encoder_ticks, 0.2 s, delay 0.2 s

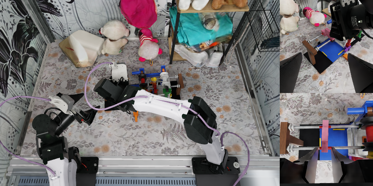R joints 64 117 101 -34 47 43, 314 103 171, 85 7 -52, 8 -100 -1, 26. L joints 16 16 17 2 55 -3, 212 222 236, 79 -62 2, -62 -79 -1, 89. Camera -157 -10 963, 49 3 -87, 1 -100 -3
2777,3381,3194,1662,2585,2533,26,2234,2229,2237,2067,2677,2012,89

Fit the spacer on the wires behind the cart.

2687,3177,3084,1664,2370,2472,26,2234,2229,2237,2067,2677,2012,90
